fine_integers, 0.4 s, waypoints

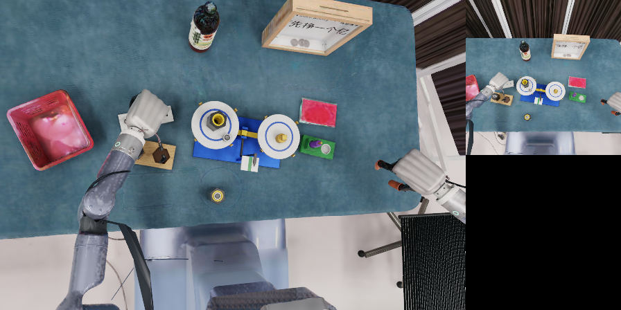R 324 -376 150, -18 18 -97, 72 70 0, 48, tips -15 90 129, -26 136 140, -29 76 89, -43 78 74, -58 79 61. L 496 255 12, 0 0 -100, 78 -62 0, 13, tips 4 98 114, 25 112 140, 23 80 76, 40 82 68, 57 81 60. Camera 350 246 894, 5 -25 -97, -3 -97 25
32412,-37560,15024,-11245,-26701,-1467,4773,-1504,9026,12912,-2636,13581,13982,-2933,7581,8950,-4275,7754,7353,-5777,7874,6116,49558,25525,1239,-28253,-13674,-30,1268,371,9838,11354,2518,11152,13990,2341,8041,7642,3989,8159,6834,5669,8066,6014

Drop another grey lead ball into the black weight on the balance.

32440,-37562,15040,-11234,-26717,-1469,5305,-1485,9102,12840,-2637,13569,13981,-2933,7581,8949,-4275,7754,7353,-5777,7874,6116,49509,25499,2132,-28256,-13723,30,0,371,9838,11354,2518,11152,13990,2341,8041,7642,3989,8159,6833,5669,8066,6014
